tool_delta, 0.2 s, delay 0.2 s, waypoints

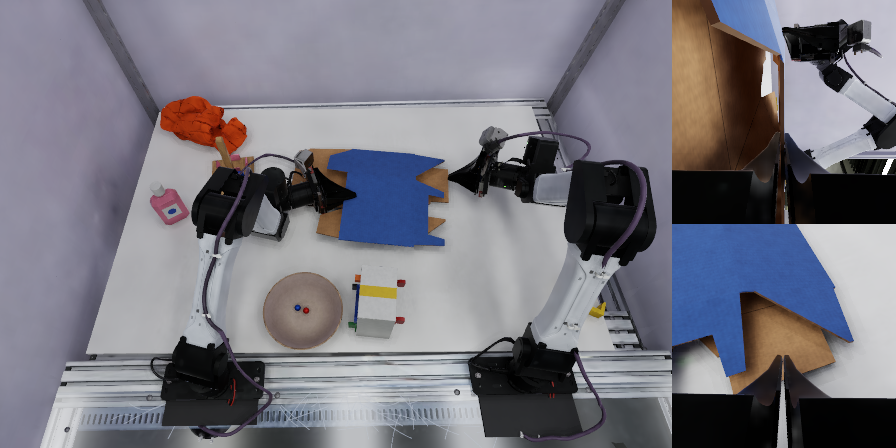R 271 794 595, -87 23 44, 45 0 89, 0. L 18 807 554, 95 0 31, 0 -100 0, 3. Camera 855, -2 86 50, 100 2 0

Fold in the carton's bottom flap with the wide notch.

R473505528500500498500 L500499500500500500497
